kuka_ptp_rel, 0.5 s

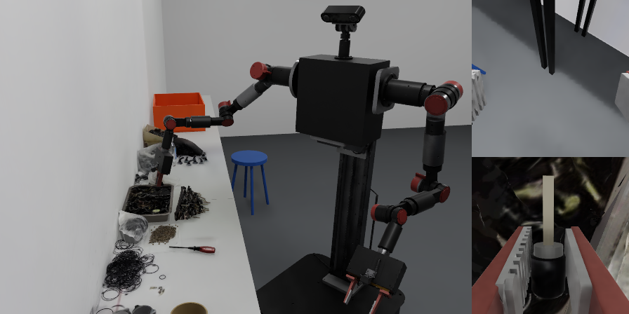R joints 109 -43 -77 -57 40 78 -11, 405 -727 73, 25 -10 -96, -37 -93 0, 17. L joints -79 -89 103 -101 17 44 -20, 548 396 81, 75 2 -67, 0 -100 -2, 70. Torso joints 661. Base. Camera 1478 795 872, -68 -64 -34, -69 73 0

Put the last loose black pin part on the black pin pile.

R: PTP_REL {A1 -1.29, A2 1.25, A3 0.84, A4 -6.27, A5 0.70, A6 4.72, A7 3.35}
R: GRIP(0.0)
